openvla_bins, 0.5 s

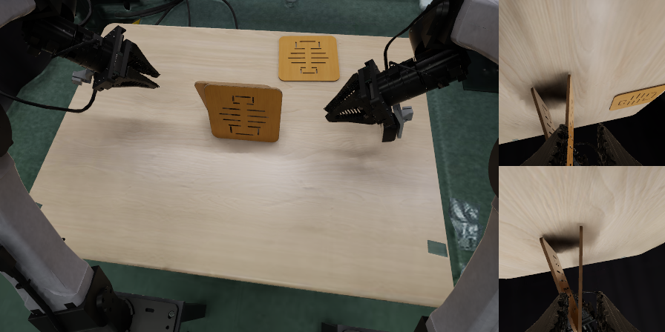R 149 -96 533, -75 29 59, -14 81 -58, 21. L -187 -167 571, 67 21 71, 10 -98 20, 22. Camera 547, -5 -42 -91

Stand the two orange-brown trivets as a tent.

128 128 128 128 128 128 59 128 128 129 129 128 128 58
